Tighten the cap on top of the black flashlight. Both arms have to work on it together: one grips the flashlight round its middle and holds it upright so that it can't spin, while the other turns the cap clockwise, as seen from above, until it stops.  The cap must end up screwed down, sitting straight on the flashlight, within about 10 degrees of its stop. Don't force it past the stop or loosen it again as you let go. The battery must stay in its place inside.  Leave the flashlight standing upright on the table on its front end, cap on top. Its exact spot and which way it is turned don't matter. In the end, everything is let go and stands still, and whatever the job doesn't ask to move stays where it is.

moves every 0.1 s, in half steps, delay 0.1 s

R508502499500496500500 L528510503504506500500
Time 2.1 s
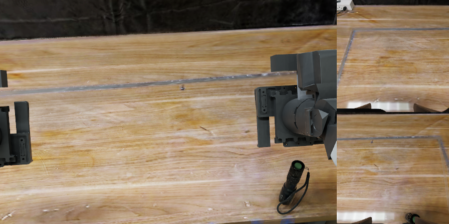C546 R548643369494569572600501507073 L425640359493566575600501508074

R514504497498492500500 L556520507508512501500
R518506496498488500500 L579534510512518501500
R513504495498488500500 L560542504504512498500
R507506493496484502500 L554548505502508498500
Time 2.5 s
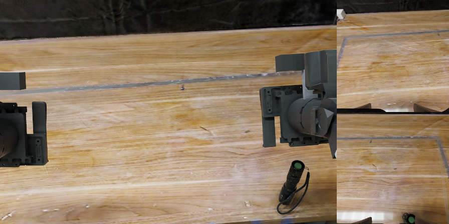C546 R551643369494569572600500509073 L436641360502561579600501497074

R507508491496482502500 L557546510506508499500
R511510489494480501500 L575554509508514499500
R507510489494484501500 L556548503504510498500
R503514488494482501500 L552542505506508499500
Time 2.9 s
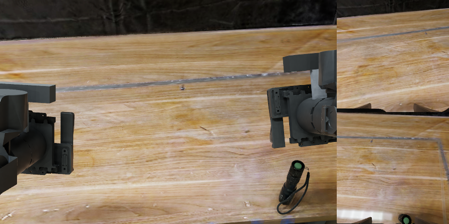C546 R554642369490569572599499514073 L446646361509558581599501488074

R505516486492480501500 L557538510510508499500
R510518485490480501500 L577548510510514499500
R506518484490484503500 L556546503506510499500
R504522484488482503500 L552546507506510499500
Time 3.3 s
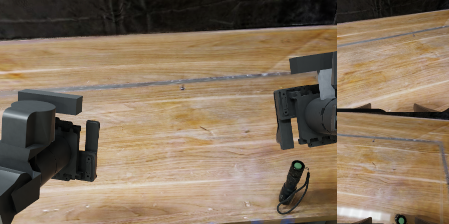C546 R557642369487568572598498520073 L457648362517552584598501480074

R504524484486480503500 L557552512506512499500
R510528483486480503500 L577564510506516499500
R504528484486482503500 L560564506500512500500
R502532484483482504500 L558566506500512500500
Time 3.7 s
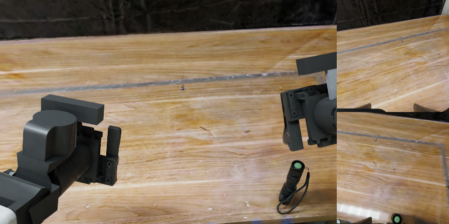C546 R559642368483568571597497526073 L467650364525545585596501471074

R502534484483480504500 L560562508504514498500
R508534485483478504500 L578568508506520499500
R504532484483482504500 L558566504500516500500
R502530484483480504500 L560564504502518500500
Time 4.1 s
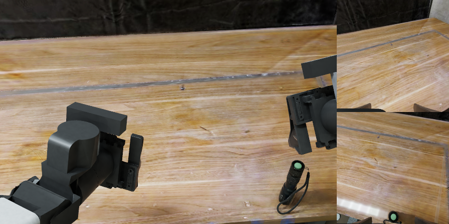C546 R562643368479570569595497532073 L477655366533540585593500464074

R502528484485478505500 L566560504504520498500
R506530484485478505500 L586568502506528499500
R502530484485482505500 L565568494502524502500
R500532484485480505500 L565566492502526500500
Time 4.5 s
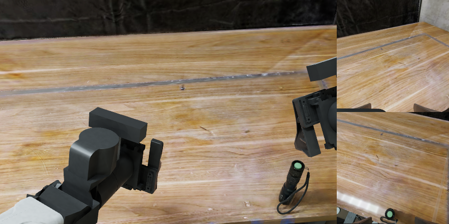C546 R564644368475571566592497539073 L487658368542535584590499456074

R500530484485478505500 L571560495504528498500
R506530484485476505500 L589566497506534499500
R508532485483474504500 L597574493506538499500
R506534482483472504500 L597568491508540497500
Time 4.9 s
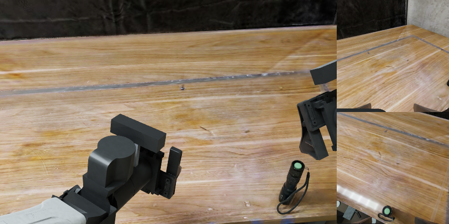C546 R566645367471572563589496546073 L496662369551530581585499447074

R502534482485472505500 L593556495511540495500
R500534480485472507500 L595544495513542493500
R500532480485470507500 L601536498513544489500
R498530484485472507500 L593526499513542489500
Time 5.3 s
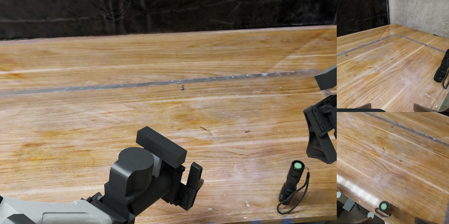C546 R569647367465574557582496557073 L510672370566525571573498432074

R498530484487470507500 L595524495513544487500
R496532482487470507500 L597530491513548489500
R494530481487474507500 L581530490509542491500
R494530481487472507500 L582538484507546493500
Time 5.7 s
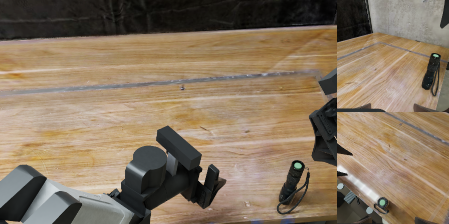C546 R571649367459575552575495566073 L523673373579515559560498420074

R492530483487468507500 L582540482507550493500
R491528485487476507500 L566536482505542494500
R491530485487474507500 L560542478503544494500
R490530483487474507500 L557544475500544496500
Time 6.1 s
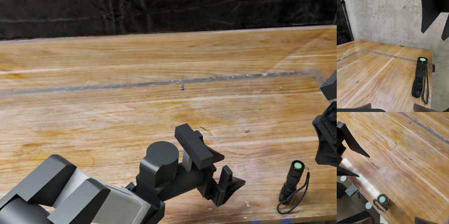C546 R572650366454577545566495575073 L533674373590509543544498410074

R489526485487476509500 L552542481500540496500
R489528485487476509500 L542546480498540498500
R487526485487478509500 L534548479496538500500
R485526485489480509500 L532548481496536500500
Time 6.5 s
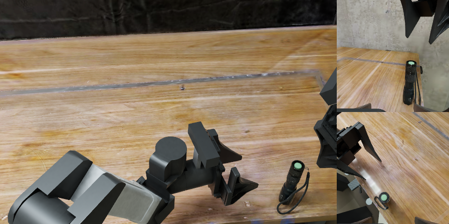C546 R572652367450577539557495582073 L542675372596503527527500404074

R485524485489482509500 L524550480494532501500
R485524487489482509500 L516550481492530503500
R485524488489482509500 L514550483490530503500
R483526490489482509500 L512552485487530505500
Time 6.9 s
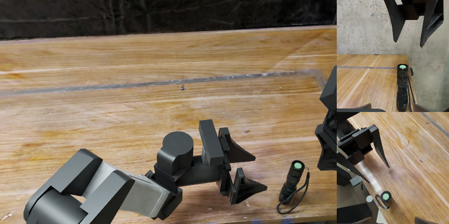C546 R572653366448578535550495586073 L547674371599499513513503401074

R481526488487482509500 L509556487487530507500
R483522488489484509500 L504562484485526509500
R485520488489490509500 L498566484483518510500
R485518488489494511500 L492570483479512512500
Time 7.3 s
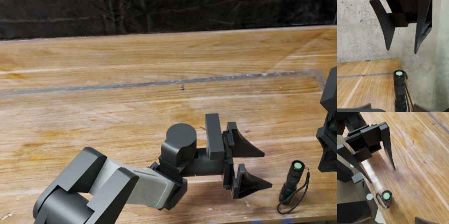C546 R572654366446578532545495589073 L550672371600496502502506400074

R485516488489496511500 L491570487479508512500
R485516488489496511500 L491570491479504512500
R487516489489498511500 L491568493481504512500
R489514491489498509500 L490560495483502512500
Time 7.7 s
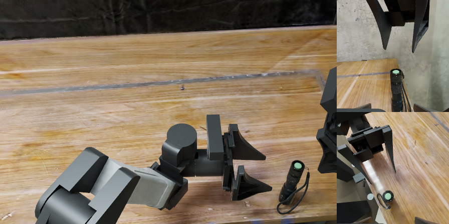C546 R571655366445578530544496590073 L549675370600497499499504400074

R491508493493498505500 L492540495487502509500
R494502497 L496516498494500503500
hold
hold
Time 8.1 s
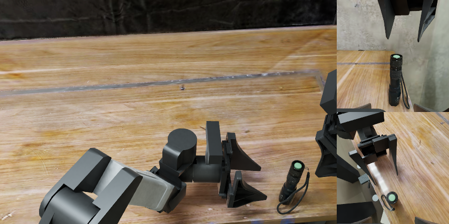C546 R570656365442577526543502590073 L548681370600502498499496400074

hold
hold
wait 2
R485516505500500500476 L522492496502500500476
R471534509500500500476 L545488492502500500476
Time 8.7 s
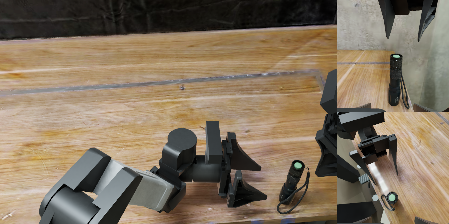C546 R570656365442577526543501590061 L548681370600502498499496400062

R465546513500500500488 L561486494502498498488
R467548513500504500508 L569490493502498500509
R479536514504506498500 L563500490
R493520513506508497500 L543510494496496504500
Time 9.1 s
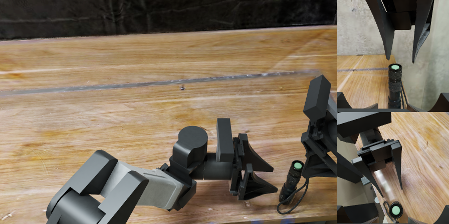C546 R564663366440577523540504591047 L556678368600500496496499400050

R495516512506508497500 L530512503496494504500
R493512509506506497500 L525512508498494504500
R491512505504506496500 L529508507498494504500
R492512503504504496500 L532504503
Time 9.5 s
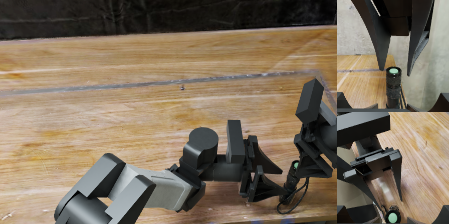C546 R562666368441577524541503591047 L559679369600501497497498400050

R494510503504504496500 L532504497
R498508500504506496500 L526506497
R496508500502506498500 L526508499
R496508500502506498500 L526508501
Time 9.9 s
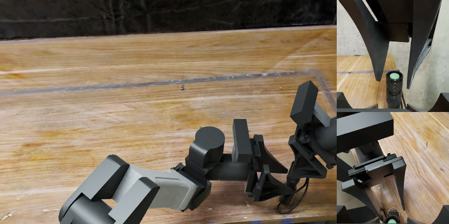C546 R561668369441577524541503591047 L562679368600501497497498400050

R498504498502504496500 L522506502
R498504496 L518506500
R501504494 L516504498
R503504494 L514504499
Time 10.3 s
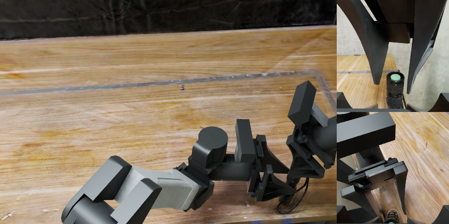C546 R560668369441577525541502591047 L563679369600502497498497400050

R503504492 L514504499
R503502494 L514504499
R504496498 L512504497
R504496500 L508504499
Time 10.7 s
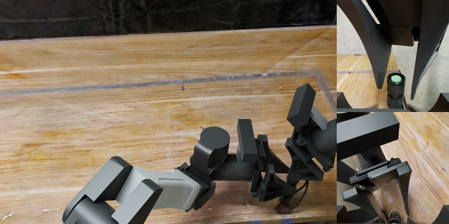C546 R560668368441577526543502590047 L564679368600502498498497400050

L502504500
R502504498 L500502504
R502504498 L498500504
L498498504
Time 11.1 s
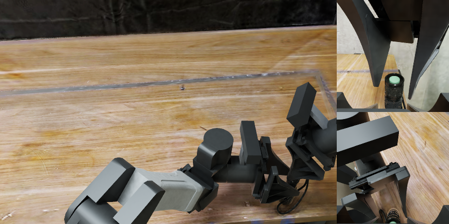C546 R561668369443578527543501590047 L565680368600503499499496400050

hold
hold
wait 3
L498500502500500498460
L498500502500500498460
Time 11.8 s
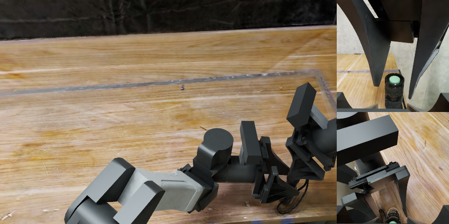C546 R561668369443578527543501590047 L565680368600503499499497400036

L500500500500502498464
L500498500500502498478
L500498498500502500479
L500498496500502500479
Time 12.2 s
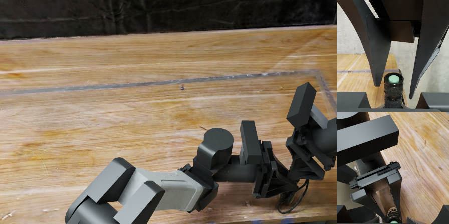C546 R561668369443578527543501590047 L565680368600503499499497400022

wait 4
R498500500500500502495
R498502500500500502495
R500500500500500502493
R500500500500500502493
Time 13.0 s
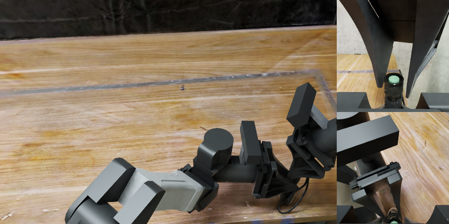C546 R561668369443578527543501590040 L565680368600503499499497400022

R498500500500500502493
R500500500500500502493
R498500498500500502495
R498500498500500502493
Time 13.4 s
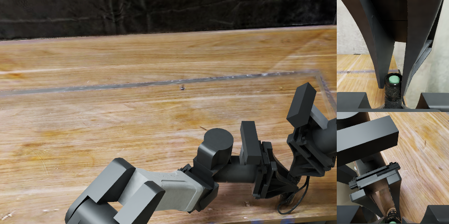C546 R561668369443578526543501590026 L565680368600503498498497400022

R498500500500500502493
R498500500500500500495
R498500500500500500495
R498500502500516500507
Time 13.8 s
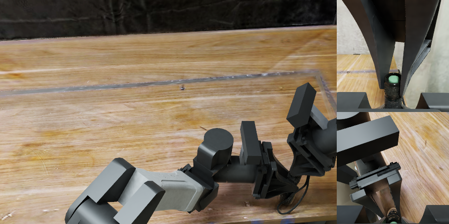C546 R561668368443578526543501590025 L565680368600503498498497400022

R500500502500532500500
R502502502502546500500
R502500504500554500500
R504502504498558500500
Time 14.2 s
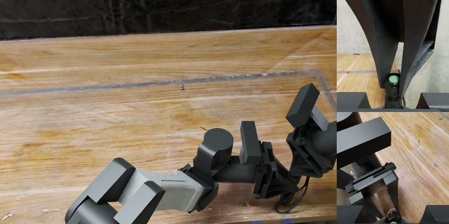C546 R560668369447576537556500583025 L565680368600503498498497400022

R504502504496560500500
R504502504496562498500
R504502504496564498500
R504502502496564498500
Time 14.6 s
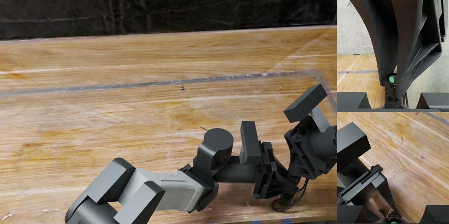C546 R561668369458577549576500565025 L565680368600503498498497400022

R504502502496566500500
R504502502496566500500
R504502502496566502500
R506502501498566502500
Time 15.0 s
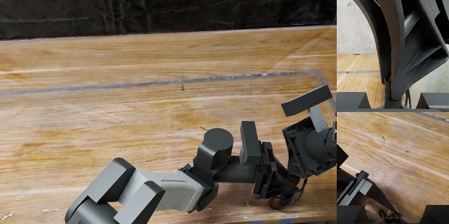C546 R561668369474578557591500542025 L565680368600503498498497400022

R504502500498566502500
R504502498500552502500
R504502496500538502500
R503502494500526502500
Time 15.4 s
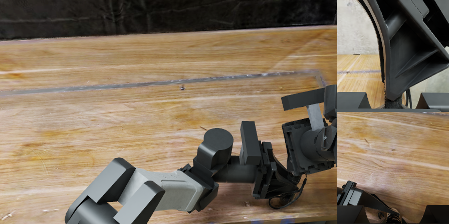C546 R561668370486578561597499524025 L565680368600503498498497400022

R503502494498518502500
R501502494498516502500
R501502494500514502500
R501502494500512502500
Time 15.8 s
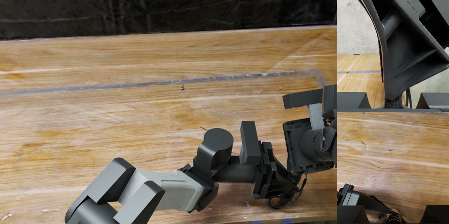C546 R561668370489578562598499518025 L565680368600503498498497400022

R501502494498508502500
R501502494
R499502492
R499502494
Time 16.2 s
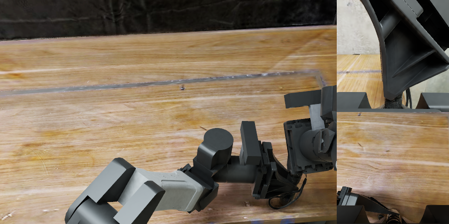C546 R561668370491577563599500515025 L565680368600503497498497400022

R499502494
R499502494
R499502494498498500521 L500500502500498500531
R499502494498498500521 L500500502500498500531
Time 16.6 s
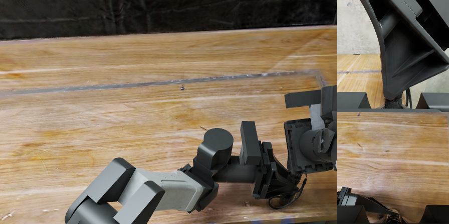C546 R561668370491578563599500514029 L565680368600503497497497400022

R498500496498496500514 L500500502500498500529
R501494506504496498500 L500500498500500500508
R503490514508496497500
R503488514508496497500
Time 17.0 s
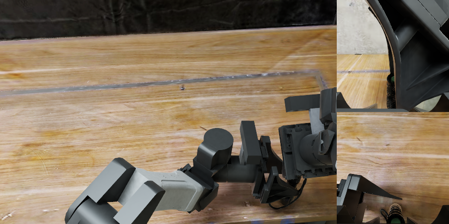C546 R561670368491580559599502513046 L565680368600503499499497400052

R503488514508496497500
R503490514508496497500
R503478506508498497500 L482500496
R505468494506498499500 L466500499
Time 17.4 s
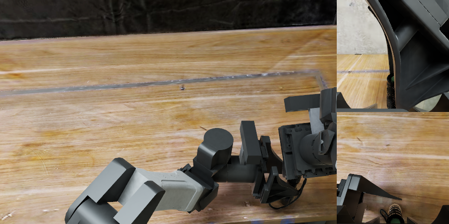C546 R561669368491580560599501514046 L565680368600503499499497400052

R506454478 L446492497
R507448469 L433466506505502494500
R505456466 L443438510511504489500
R505458468 L453416509515504485500
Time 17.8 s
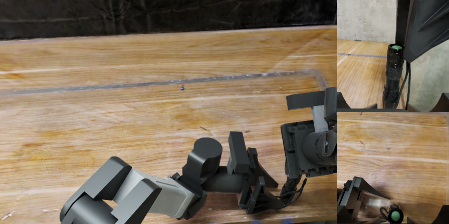C546 R561663365492578563599499515046 L555689368600509501502489401052

R505464472 L466416503517506486500
R503466474 L471428493515508487500
R500468478 L475440493513508489500
R500472482 L476450496511508491500
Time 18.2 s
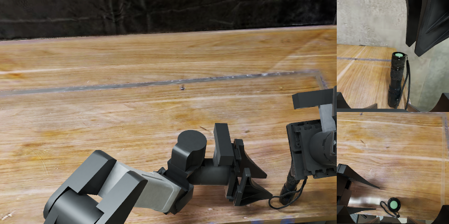C546 R562660362492578562599498515046 L551683369600506501502492400052

R500474484 L478452498511506491500
R499474486 L478450498511506491500
R499472486 L480446496511506491500
R499470488 L480444496511506491500
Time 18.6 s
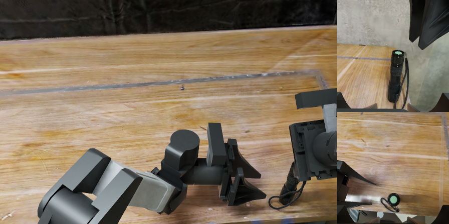C546 R563658360492579561599498515046 L547683369600506501501492400052

R499474490 L484444498513506491500
R497478494 L490448497511506491500
R496482496 L494454497511506491500
R496484496 L496458496511506491500
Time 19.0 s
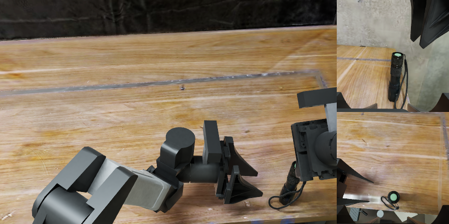C546 R563657359492579561599498515046 L546681369600506501501492400052

R498482498 L496458496511506493500
R498482498 L496458496511504493500
R498486500 L496462498509504493500
R498492498 L498470502509502495500
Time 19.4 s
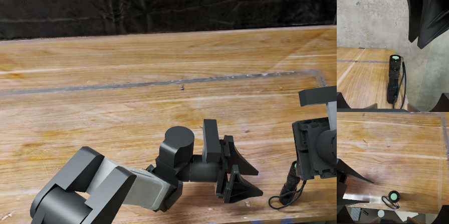C546 R563655359491578562599499515046 L546678368600504499499495400052

R498500498 L498486502504502496500
hold
L500506500
L502508500
